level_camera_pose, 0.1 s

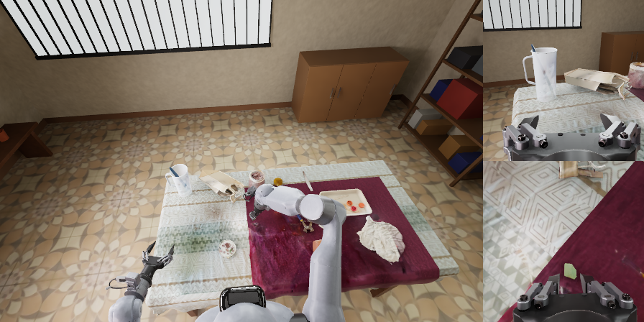R 48 1163 646, -15 98 15, 71 0 71, 31. L -371 995 426, 16 30 94, 99 -2 -16, 90. Camera 1193, -2 73 68, 100 2 0
R512791411485598515571500571031 L407749357516530594599498484090

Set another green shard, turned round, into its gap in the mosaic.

R511792412485598515571501571032
